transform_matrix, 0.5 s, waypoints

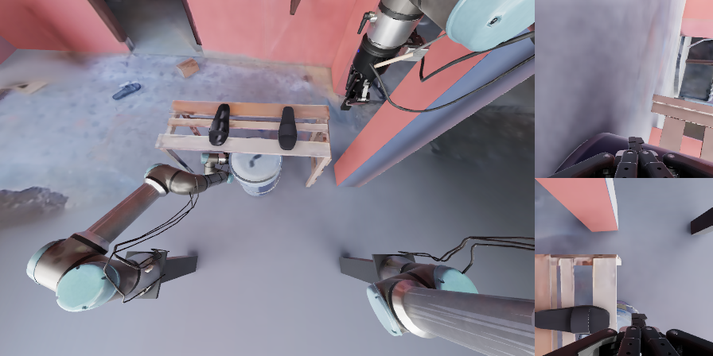R 482 -217 810, 0 1 -100, -100 6 0, 0. L 709 168 61, 17 -90 -39, 27 -34 90, 0. Camera 104 4 1178, 38 1 -92, 1 -100 -1
right matrix: -0.064 -0.998 0.005 0.482 -0.998 0.064 0.007 -0.217 -0.007 -0.004 -1.000 0.810; gripper: 0.000
left matrix: 0.948 0.270 0.170 0.709 0.258 -0.339 -0.905 0.168 -0.187 0.901 -0.391 0.061; gripper: 0.000

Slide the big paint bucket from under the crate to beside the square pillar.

right matrix: -0.064 -0.998 0.003 0.482 -0.998 0.064 0.006 -0.217 -0.006 -0.003 -1.000 0.810
left matrix: 0.957 0.256 0.135 0.712 0.222 -0.349 -0.910 0.161 -0.186 0.901 -0.391 0.060
